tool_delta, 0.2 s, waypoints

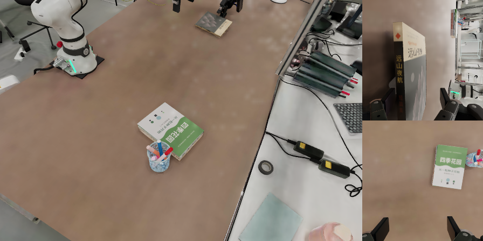R 33 364 717, -3 100 -1, -52 -3 -85, 88. L 308 790 1452, -52 36 -77, -22 -93 -29, 72. Camera 848, 5 81 58, 100 -7 0

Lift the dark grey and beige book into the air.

R500497503502500500500 L500500500500500500460
